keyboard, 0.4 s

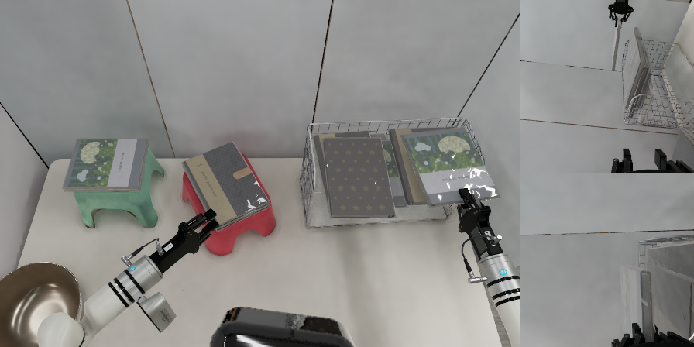R 414 742 427, -15 0 99, 0 100 0, 12. L -99 767 382, 72 2 70, 4 100 -7, 35. Camera 1048, 0 84 54, 100 0 0

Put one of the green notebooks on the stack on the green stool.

R> x12 L> a1 r8 w5 i3 q1 j2 x1
